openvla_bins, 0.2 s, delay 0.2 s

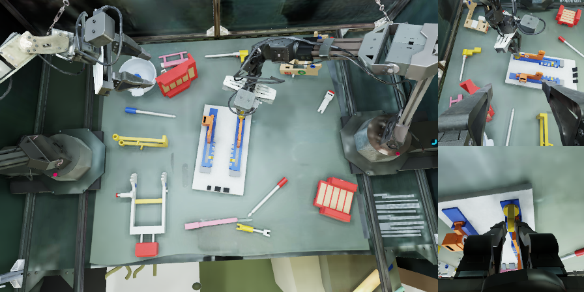R 72 -103 866, -17 66 74, 95 32 -6, 8. L -162 -172 629, 82 5 57, 12 96 -27, 63. Camera 861, -1 -26 -97

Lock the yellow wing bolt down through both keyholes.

128 128 129 129 133 149 0 128 128 128 128 128 128 255
